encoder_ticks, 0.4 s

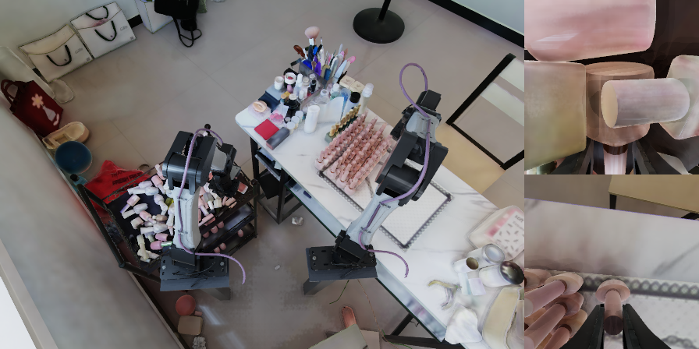R joints -35 110 82 -38 6 10, 363 -499 211, 28 -31 -91, -71 -70 2, 11. L joints -17 123 53 -20 0 5, 290 141 15, -1 0 -100, -37 -93 1, 25. Camera -176 21 1067, 46 -2 -89, -6 -100 -1
1655,3297,2976,1620,2113,2157,11,1856,3447,2652,1815,2052,2102,25

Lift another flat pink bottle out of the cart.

1654,3299,2977,1612,2110,2152,50,1856,3448,2652,1815,2051,2102,0
